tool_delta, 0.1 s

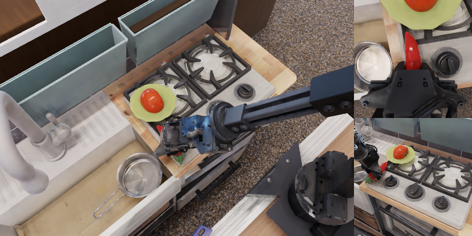R -3 534 204, -14 96 23, 86 0 51, 23. Camera 550, 0 89 45, 100 -1 0

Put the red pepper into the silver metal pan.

R505498477499493504489
